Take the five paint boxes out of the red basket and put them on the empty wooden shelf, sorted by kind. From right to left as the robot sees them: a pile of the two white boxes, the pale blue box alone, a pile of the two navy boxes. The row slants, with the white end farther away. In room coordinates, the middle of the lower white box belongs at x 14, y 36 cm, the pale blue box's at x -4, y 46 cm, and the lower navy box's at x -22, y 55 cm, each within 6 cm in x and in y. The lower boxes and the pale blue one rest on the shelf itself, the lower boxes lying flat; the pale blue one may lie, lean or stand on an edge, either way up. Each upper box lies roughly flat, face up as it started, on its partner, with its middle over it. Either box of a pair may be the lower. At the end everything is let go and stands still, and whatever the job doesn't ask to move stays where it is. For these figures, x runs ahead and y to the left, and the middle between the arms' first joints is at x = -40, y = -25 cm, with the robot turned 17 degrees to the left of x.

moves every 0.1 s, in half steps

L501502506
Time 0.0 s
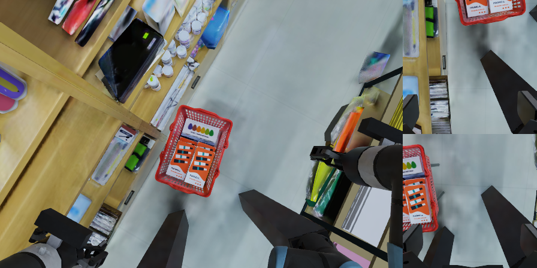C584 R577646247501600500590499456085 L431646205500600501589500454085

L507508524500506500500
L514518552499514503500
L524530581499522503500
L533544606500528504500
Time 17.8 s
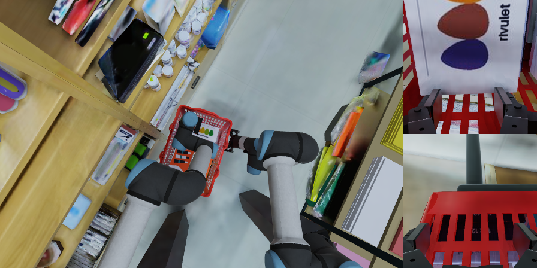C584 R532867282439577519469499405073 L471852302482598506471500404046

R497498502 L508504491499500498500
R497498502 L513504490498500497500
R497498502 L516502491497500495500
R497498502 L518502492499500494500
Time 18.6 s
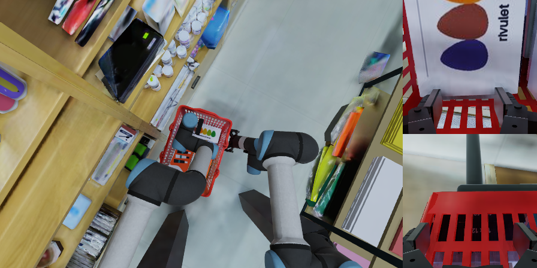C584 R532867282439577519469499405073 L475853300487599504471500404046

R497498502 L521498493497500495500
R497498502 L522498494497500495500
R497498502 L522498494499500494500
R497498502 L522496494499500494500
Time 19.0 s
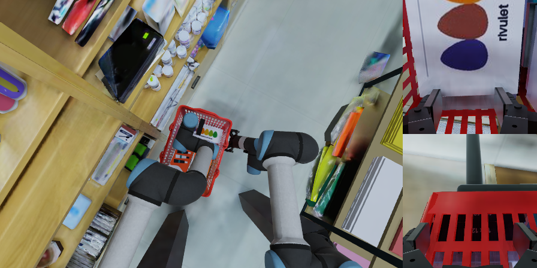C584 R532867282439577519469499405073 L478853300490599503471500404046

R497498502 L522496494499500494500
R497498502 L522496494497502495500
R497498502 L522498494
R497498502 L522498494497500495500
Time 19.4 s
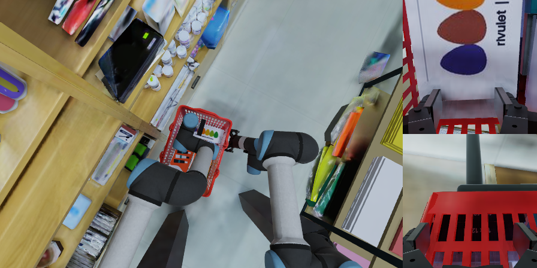C584 R532867282439577519469499405073 L480853299492600502471500404046

R497498502 L520490502
R497498502 L517482509
R497498502 L504476511502502503500
R497498502 L493474511503502510500
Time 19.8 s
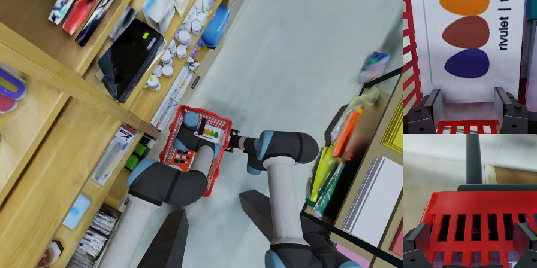C584 R532867282439577519469499405073 L481852299492600502471500404046

R497498502 L485472511505502513500
R497498502 L484472512505500513500
R497498502 L484470509505500513500
R497498502 L483470510505500513500
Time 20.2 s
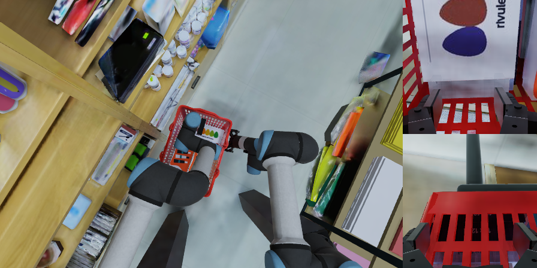C584 R532867282439577519469499405073 L477848300483599505471500404046

R497498502 L493478508503500510500
R497498502 L500486507
R497498502 L507492505
R497498502 L505492504
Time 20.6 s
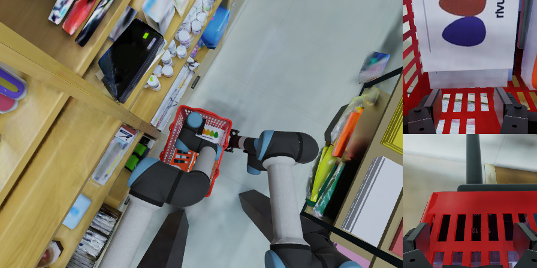C584 R532867282439577519469499405073 L476847301480598506471499404046

R497498502 L505492504
R497498502 L505492504
R497498502 L505494504
R497498502 L504496502
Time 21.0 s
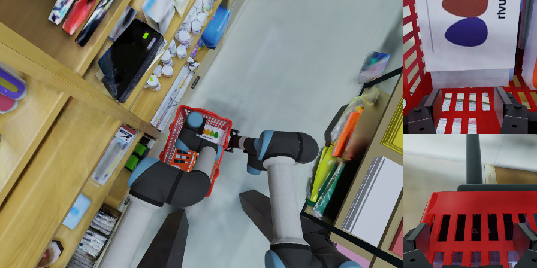C584 R532867282439577519469499405073 L476846301480598506471500404046

R497498502
R497498502
R497498502
R497498502
R497498502
R497498502 L499508498
R497498502 L500518496
R497498502 L499526494
R497498502 L499528491
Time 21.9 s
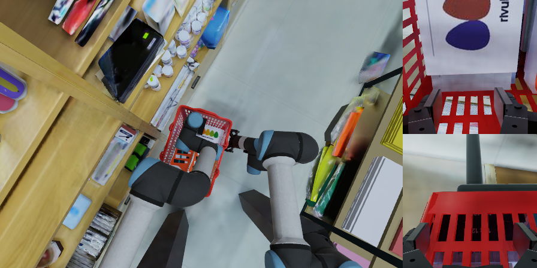C584 R532867282439577519469499405073 L477848301481598506471500404046

R497498502 L498528492
R497498502 L498530492
R497498502 L497530495
R497498502 L496530493
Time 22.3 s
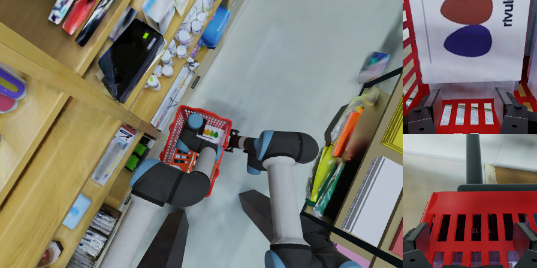C584 R532867282439577519469499405073 L477852301481598506471501404046

R497498502 L496530493
R497498502 L495532491
R497498502 L498526492497504495500
R497498502 L499518491494508490500
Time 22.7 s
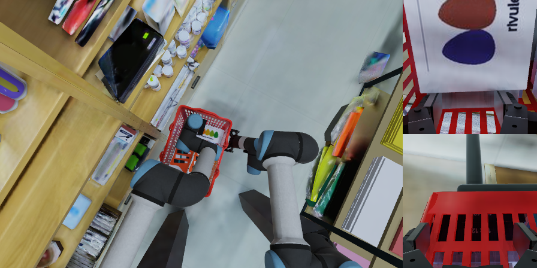C584 R532867282439577519469499405073 L477855301483598506469501405046

R497498502 L501510490494506490500
R497498502 L501510490495502496500
R497498502 L502504492502502499500
R497498502 L500500493505504497500
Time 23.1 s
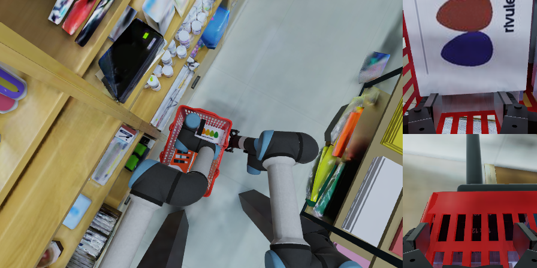C584 R532867282439577519469499405073 L477855301486599506467501405046

R497498502 L503490494515508494500
R497498502 L507482496524510489500
R497498502 L506476499531514487500
R497498502 L506476499535514485500
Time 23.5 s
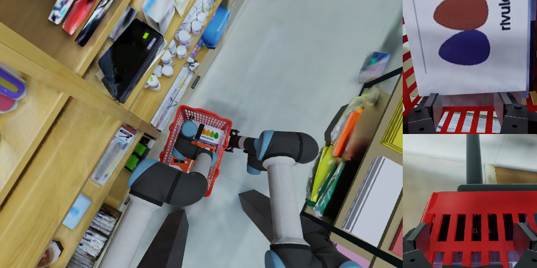C584 R532867282439577519469499405073 L478851301493597522462518409046

R497498502 L506476499536510482500
R497498502 L507478496535506477500
R497498502 L507482492526500473506
R497498502 L509484488518496471506
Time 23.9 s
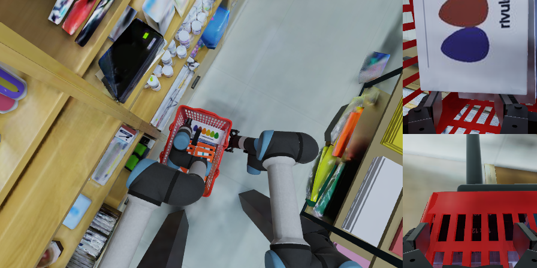C584 R532867282439577519469499405073 L479846302507590542465542416049

R497498502 L511480487502490467506
R497498502 L511480487492488463500
R497498502 L515476489486492460500
R497498502 L518472494487496461500
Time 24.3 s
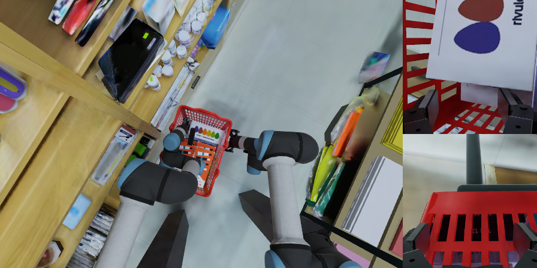C584 R532867282439577519469499405073 L479842300524588540481545413052

R497498502 L525470495487502466500
R495498503 L528468496487502469500
R495498503 L529470497489504472508
R496498500 L524470502490504474508
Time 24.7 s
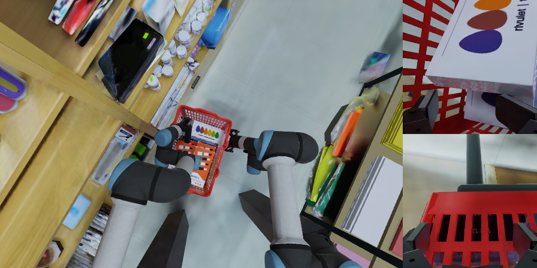C584 R532867282439577519469499405073 L482836300540585533488541410056

R496498500 L524474505493506481515
R497498502 L525476507494506485507
R497498502 L525480507499510491512
R496498500 L526480508503512494506
